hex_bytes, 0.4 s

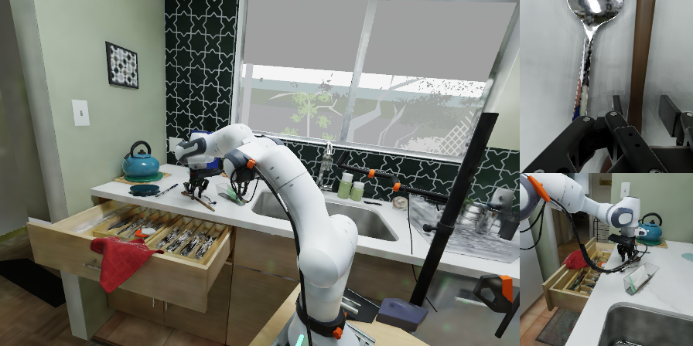R -293 466 1033, -3 100 3, -69 0 -72, 41. Camera 484, 3 27 96, 99 -11 0

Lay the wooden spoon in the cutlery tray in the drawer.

80980183F80180D802874
